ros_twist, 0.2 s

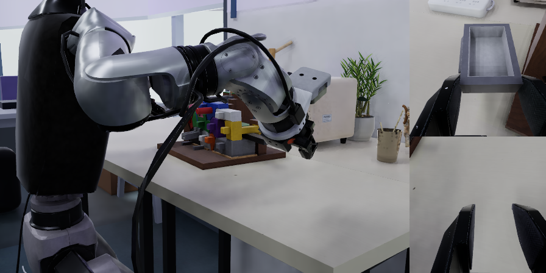R 235 -301 98, 74 34 -59, 26 -94 -22, 34. L 280 242 88, 83 35 -43, 35 -93 -8, 48. Camera -232 -733 236, 55 81 -19, 83 -56 0

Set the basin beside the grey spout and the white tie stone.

right_twist: {linear: {x: 0.000, y: 0.000, z: 0.000}, angular: {x: 0.00, y: 0.00, z: 0.00}}
right_gripper: {position: 0.034}
left_twist: {linear: {x: -0.069, y: -0.084, z: 0.005}, angular: {x: 0.01, y: 0.03, z: -0.27}}
left_gripper: {position: 0.034}
